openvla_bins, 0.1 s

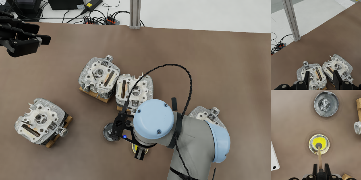R 27 183 619, -2 40 92, 30 -87 39, 15. L -222 -130 403, 47 -18 86, 71 66 -25, 44. Camera 846, 3 -40 -92

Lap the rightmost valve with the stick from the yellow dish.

128 129 131 128 128 128 0 128 128 128 128 128 128 126
